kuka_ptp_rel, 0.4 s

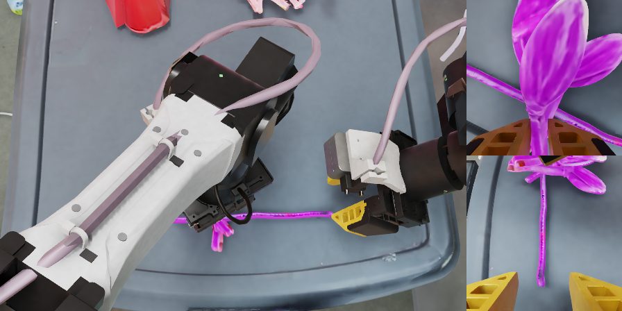R joints -5 124 86 -59 -44 -100, 383 -147 59, -3 71 -71, 100 4 0, 37. L joints -32 133 109 -68 -2 -64, 379 -1 44, 0 5 -100, 53 -85 -4, 11. Camera 154 5 718, 39 -4 -92, -2 -100 4

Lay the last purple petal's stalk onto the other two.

R: GRIP(38.1)
L: PTP_REL {A1 0.04, A2 -0.22, A3 -0.34, A4 0.09, A5 -0.05, A6 0.32}
L: GRIP(0.0)
